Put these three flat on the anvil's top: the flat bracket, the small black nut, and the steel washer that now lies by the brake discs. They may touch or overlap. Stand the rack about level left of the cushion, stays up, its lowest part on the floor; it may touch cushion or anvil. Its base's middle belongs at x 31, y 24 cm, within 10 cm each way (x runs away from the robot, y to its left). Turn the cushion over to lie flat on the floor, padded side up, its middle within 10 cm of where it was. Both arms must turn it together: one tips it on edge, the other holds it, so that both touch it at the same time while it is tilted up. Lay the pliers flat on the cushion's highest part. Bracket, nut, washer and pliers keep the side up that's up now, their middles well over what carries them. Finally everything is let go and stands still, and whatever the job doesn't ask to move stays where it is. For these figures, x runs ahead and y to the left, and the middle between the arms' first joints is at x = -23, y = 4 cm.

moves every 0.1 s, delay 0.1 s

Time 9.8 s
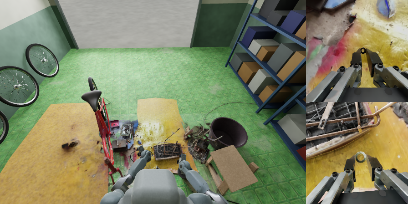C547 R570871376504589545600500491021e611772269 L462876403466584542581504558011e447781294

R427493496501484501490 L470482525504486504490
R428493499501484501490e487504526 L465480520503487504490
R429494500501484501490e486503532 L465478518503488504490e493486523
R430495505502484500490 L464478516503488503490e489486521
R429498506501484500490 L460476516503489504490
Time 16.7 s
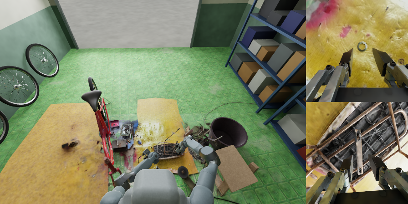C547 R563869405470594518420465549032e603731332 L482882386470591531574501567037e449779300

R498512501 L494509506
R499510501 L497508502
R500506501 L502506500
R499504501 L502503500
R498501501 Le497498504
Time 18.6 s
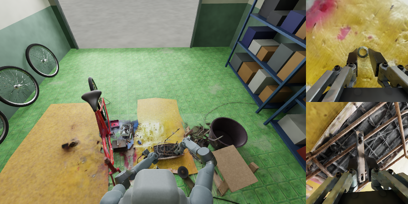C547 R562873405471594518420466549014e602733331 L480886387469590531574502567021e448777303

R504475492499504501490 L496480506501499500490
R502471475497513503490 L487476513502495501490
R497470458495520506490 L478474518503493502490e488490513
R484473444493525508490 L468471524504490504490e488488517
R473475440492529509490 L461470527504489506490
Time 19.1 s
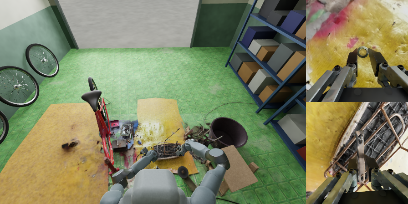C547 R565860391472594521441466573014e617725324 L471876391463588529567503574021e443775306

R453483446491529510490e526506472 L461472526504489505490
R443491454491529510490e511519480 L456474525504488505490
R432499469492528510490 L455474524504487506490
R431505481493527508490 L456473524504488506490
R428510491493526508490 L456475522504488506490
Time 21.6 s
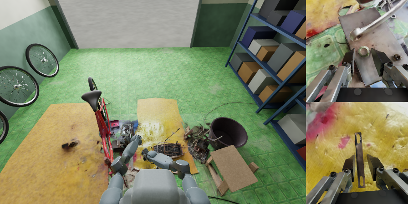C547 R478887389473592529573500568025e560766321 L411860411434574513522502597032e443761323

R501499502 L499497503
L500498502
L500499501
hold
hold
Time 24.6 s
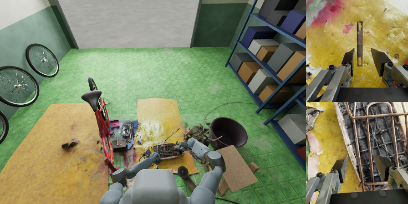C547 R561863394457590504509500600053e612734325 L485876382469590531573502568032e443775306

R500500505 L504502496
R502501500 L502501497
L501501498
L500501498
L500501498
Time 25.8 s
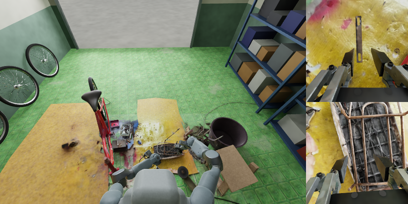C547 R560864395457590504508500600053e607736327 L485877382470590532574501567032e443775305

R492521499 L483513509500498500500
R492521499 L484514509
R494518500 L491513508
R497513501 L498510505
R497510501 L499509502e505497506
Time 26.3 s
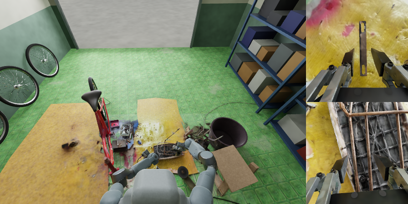C547 R556873395457590504508500600053e602742328 L480884385470590531574501568032e444775306

R498506502 L499506502e503496507
R499504501 L499502503
R500502501 L499501502
hold
R500500501500501500460 L499501500500500500467
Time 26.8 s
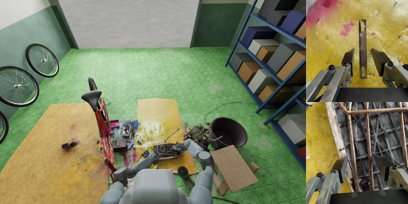C547 R556875395457590504508499600053e599743328 L480886385470590531573501568032e445774307

R500500500499501500460 L499501500500500500467
R500500500500500499460 L499501500500500500479
R500501500500500499462 L499501500500500500487
R500501500500500500462 L499500500500500500487
R500500500500500500462 L499500500500500500487
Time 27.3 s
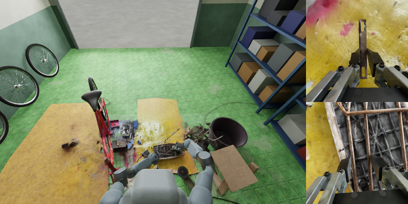C547 R555875395457590504509500600038e599743328 L480886386470590531573501568014e445774307

hold
hold
L499496500
R501500500 L499492500
R501500500 L496482505500498501490
R500500500 L494474510501497501490
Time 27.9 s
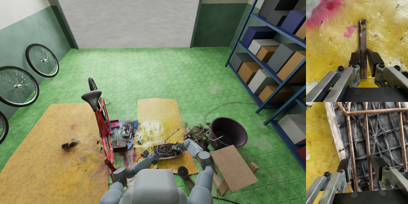C547 R555875395457590504509500600038e599743328 L478884384468590530573503569014e443773308

L479466524504494503490
L467464530505491505490
L458463535505489506490
L455463536505488506490
L449465535505487507490
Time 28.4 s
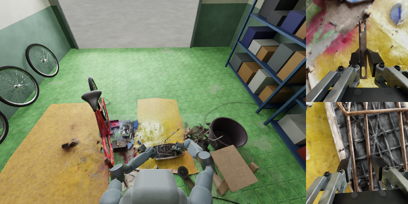C547 R555875395457590504509500600038e599743328 L461867398456585529560504580014e439768314

L447467534505487507490
L444472529505487507490
L440475526505487507490
L439482519504488506490
L440486516504490506490
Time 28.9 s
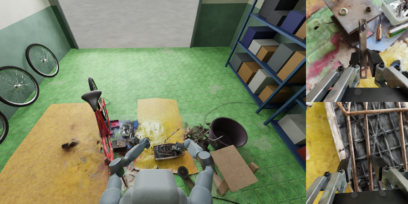C547 R555875395457590504509500600038e599743328 L433855412441577524541503591014e438762321

L449497512503493505490
L459505510502495503490
L476509506
L487510504
L495508501
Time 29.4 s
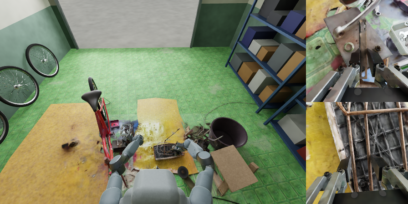C547 R555875395457590504509500600038e599743328 L416857418436573523535501594014e440759324

L497506497
L499503498
L501502499
L502501499500500499514
L502500499500500499513
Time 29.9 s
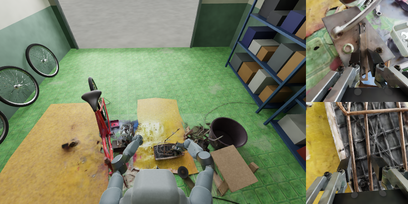C547 R555875395457590504509500600038e599743328 L415859417435573522534501594015e443759325

L502500499500500500511
L503500501
L503500501
hold
hold
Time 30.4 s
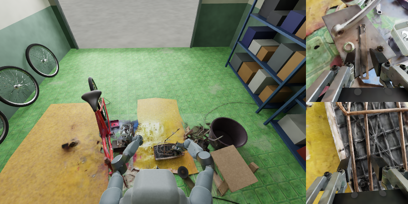C547 R555875395457590504509500600038e599743328 L415859417435573522534502594026e441759324

hold
L500494501
L500489501
L509488500499502498500
L520488499499503497500
L541501495498506494500
L556514492496508491500
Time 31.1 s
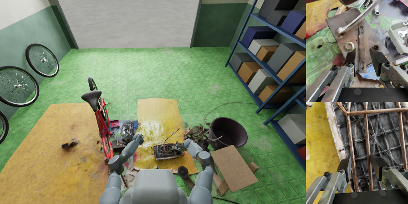C547 R555875395457590504509500600038e600743328 L423854416439576523537502593026e437759323

R500498500 L562523486495510490500
R500495500 L562524484495510490500
R500486500 L562525478495510489500
R500478502 L561523475495511488500
R489474504501501502490 L555516467496515491540
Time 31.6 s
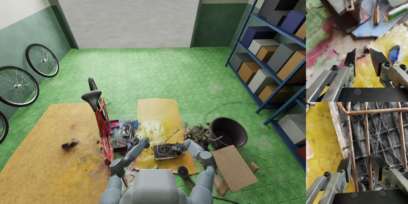C547 R557873393459591502509501600038e603741327 L453865406459588524553502585026e436764317

R477474504502503503490 L549508460497518494540
R459480498502504504490 L542494452498521497540
R447484495502505505490 L537481449499523498533
R439487492502506506490 L528469448499523498522
R439489491502507506490e500511494 L524463448500523498511
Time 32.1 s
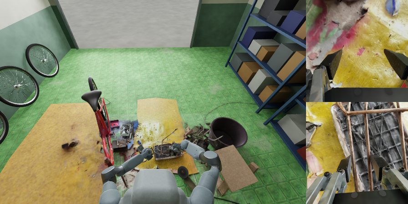C547 R540867391457590509518499598038e607738326 L469860382473591532579502561087e420767305

R441491489501506505490e497515493 L516459448502523499500e456490471
R439490489501506506490 L510460445502522500500e457487469
R437489491502507506490 L502462443507518502500
R438489489501507506490 L497462444513516503500
R438490488501506506490 L493467438515515504500
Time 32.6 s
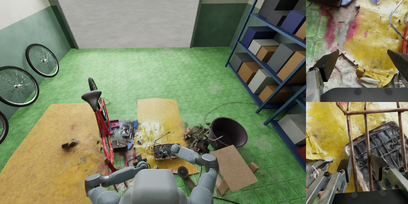C547 R513866385454587516531499595038e603745324 L468839358482584552595501531089e398760289

R439491490502506505490 L489467438517513505500
R439491490502507505490e479524494 L488470439517512505500e470481447
R439491489501507506490e477526493 L487473442517512504500e474479445
R439493489501507506490 L488485453511508503500
R440494490502507506490 L491494466505505503500
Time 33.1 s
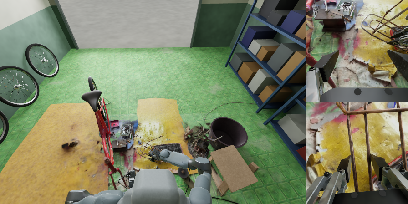C547 R486865380452584525543498590038e592756321 L460823334490559580599501512089e383751269

R440497490501507506490 L497496485502502501500
R443500490501508505490 L499502492e499499484
R450505493501507504490 L500501498e500501483
R454509493501506504490 L499501497
R470516499501505503490
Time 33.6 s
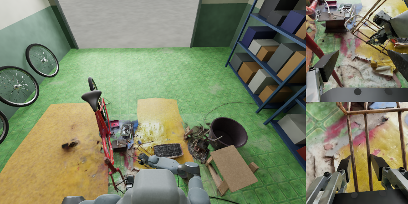C547 R460869374451581532554499584038e576767318 L459822331490558581599502510089e381748262

R483520501501503503490
R495522505 Le501501488
R498520504 Le501501485
R495515504
R495512504
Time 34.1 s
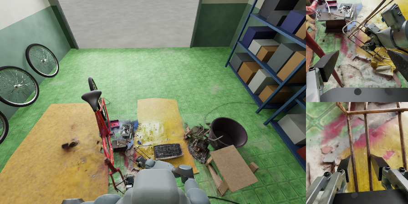C547 R457881374451580533556500583038e566771314 L459822331490558581599502510089e381748259

R495511504
R496512503 Le502501486
R496508503 Le502502484
R497504503 L498501499
R497501502
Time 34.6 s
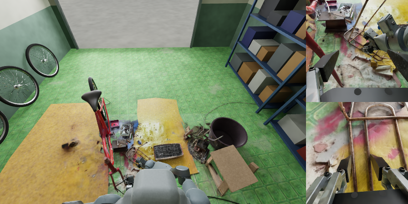C547 R457886375450580534556499583038e561772313 L459822330491558581599502510089e381749256

R498500501
R498499500499500501518
R498499500499500501518
R498498501500500501516
R499499502500500500505 Le501501492
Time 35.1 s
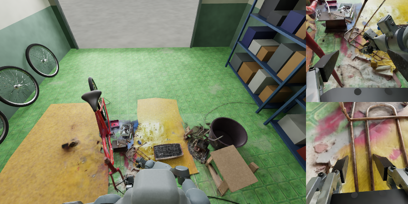C547 R456886374449579534555500583054e560772313 L459822331491558581599502510089e381749255

Le501501493
hold
hold
hold
hold
hold
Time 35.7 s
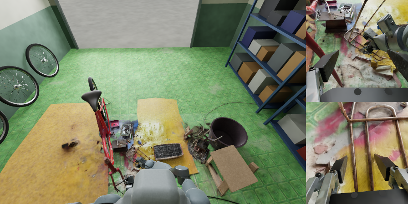C547 R456886375450580533555500583055e560772313 L459822331490558581599502510089e381749254

hold
hold
hold
R503494498
R506488497
R511476494
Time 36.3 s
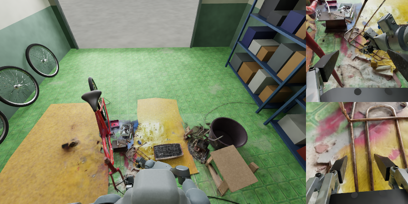C547 R457885374450580533555500583055e565772313 L459822331491558581599502510089e381749253

R514467490
R521463490503499499500
R527463492506497496500
R540469496510495491500
R548473500514494487500
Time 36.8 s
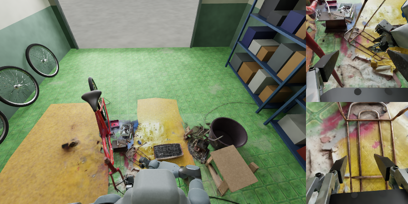C547 R473869372456581539553488584055e584767314 L459822331491558581599502510089e381749253

R554478501515493485500
R555480501515492485500
R558483504516493484540
R559486504516493484540
R559492504515493484535e526477504
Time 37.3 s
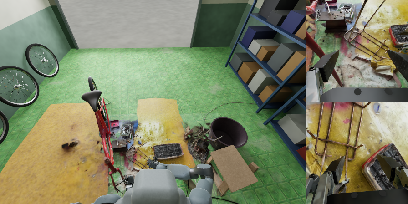C547 R504860374475578558534451580084e602758314 L459822331491558581599502510089e381749253

R561497507516493483517e522478504
R561501510516492483507
R562506510515493483500
R561508511515495484500
R559510511514495485500
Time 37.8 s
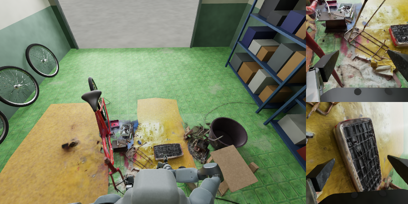C547 R535859380489564576506424564100e611751313 L459822331491558581599502510089e381749253

R545510506509496488500
R532508503506498492500
R513503502503499496500e499497504
R506503499e498497505
R498499500
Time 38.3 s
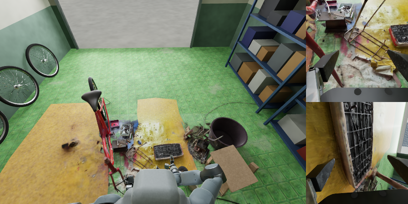C547 R548862382495558582493418557100e613750312 L459822331491558581599502510089e381749253

hold
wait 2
R499507499500499501493
R499515500500499501493
R502526501500500500479
R502532502501500499482
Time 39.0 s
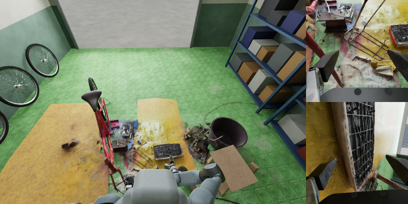C547 R547867382493557582493418557090e610752312 L459822331491558581599502510089e381749253

R502530504501500499477
R503526507500500499485
R502518512500501500486e483507506
R501513514500501500492e484504508
R499507516501499499494
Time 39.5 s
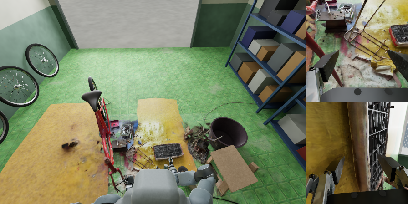C547 R547879386493557582494418557063e602758313 L459822331491558581599502510089e381749253

R501504517
R500502515
R499501514
R500501508
R501500503
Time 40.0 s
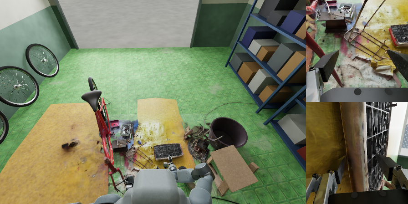C547 R546880392493557582493418556061e598759316 L459822331491558581599502510089e381749253

hold
hold
R501500501500500500460
R501500501500500500460
R501500501500501500460
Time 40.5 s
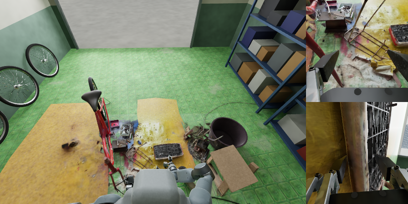C547 R546880392493557582492418556056e598759316 L459822331491558581599502510089e381749253

R501500501500501500460
R501500501500500500460e498498504
Re498498504
hold
hold
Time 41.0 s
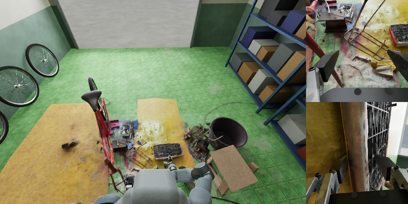C547 R547880392493557582493418556056e598757317 L459822331491558581599502510089e381749253

hold
R500496501497500500490
R500492502493500499490
R499484505488500498490
R498478508485500498490
R497474511482500498490
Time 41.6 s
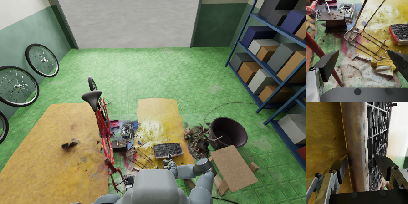C547 R547876394495569572491428569056e600747323 L459822331491558581599502510089e381749253

R497472514482500497490e499449532
R496471518482500497490e490450531
R495471522483499497490
R494472526485499497490
R495473529486499497490
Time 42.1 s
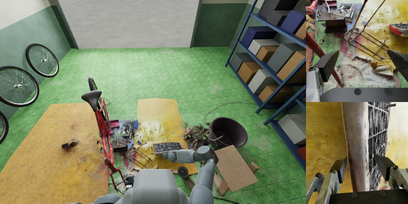C547 R546865399499590543489457590054e597727337 L459822331491558581599502510089e381749253

R495475531486499498490
R497476533486500497490
R498478535486500497490e459487515
R498480537486500497490
R501485534490501497490
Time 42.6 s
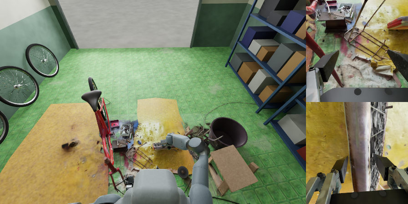C547 R543856410501599512486488598051e582718345 L459822331491558581599502510089e381749253

R502489529494501498490
R504496515497501498460
R503498508500501499460
R502499502500500500460
hold
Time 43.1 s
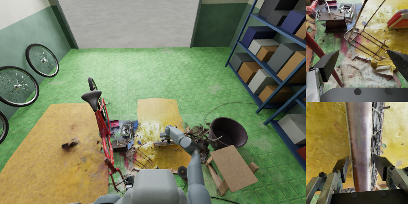C547 R543853416504600506487495599048e571722346 L459822331491558581599502510089e381749253

hold
hold
R500500501501500500514
R500500501501500500508
R500500501500500500506
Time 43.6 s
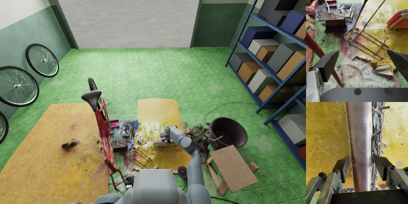C547 R543853417503600507487494599055e571721346 L459822331491558581599502510089e381749253

hold
hold
R498501499
R497497503502500501500
R497493508505500501500
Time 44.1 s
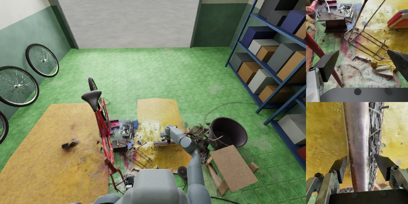C547 R543853417503600507487493599056e572721346 L459822331491558581599502510089e381749253

R497486518507500502500
R496483524509500503500
R496484527510500503512e513497499
R497487526509499503512e510502498
R494492522506500503517
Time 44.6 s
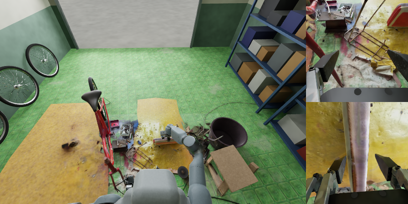C547 R542846430499597524487477596065e575718346 L459822331491558581599502510089e381749253

R496495519505500502511
R498506510503500501508
R501517500
R501527494500500500496e498524494
R502530495e496527493
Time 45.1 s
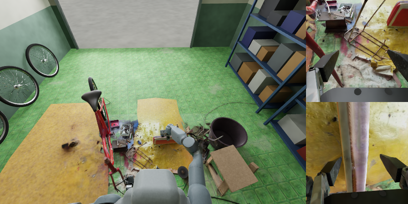C547 R541850434498596529486471595076e575722345 L459822331491558581599502510089e381749253

R502524486499501501483
R504514482500501500485
R504508482499500500483
R501505484499499501490
R501501493500500500494
